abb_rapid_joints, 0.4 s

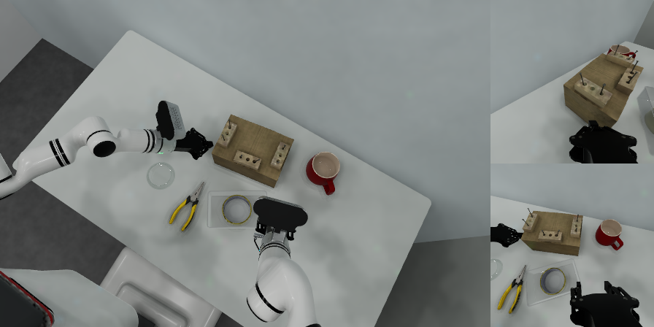R joints 49 51 -155 -112 56 43 63, 376 -249 171, 41 11 -91, 26 -97 0, 51. L joints -41 -114 112 53 -51 -34 22, 497 24 72, 50 -48 -72, -69 -72 0, 0. Camera 258 -222 986, 25 13 -96, 49 -87 1
T_ROB_R: MoveAbsJ [49.0,51.2,-155.3,-112.2,55.5,42.5,62.9], vmax, fine, tool0;
T_ROB_R: g_MoveTo 51.2;
T_ROB_L: MoveAbsJ [-41.4,-114.2,111.8,53.2,-50.6,-34.0,21.8], vmax, fine, tool0;
T_ROB_L: g_MoveTo 0.0;

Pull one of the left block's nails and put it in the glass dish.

T_ROB_R: g_MoveTo 51.8;
T_ROB_L: MoveAbsJ [-41.4,-115.1,112.1,53.3,-48.6,-33.8,20.2], vmax, fine, tool0;
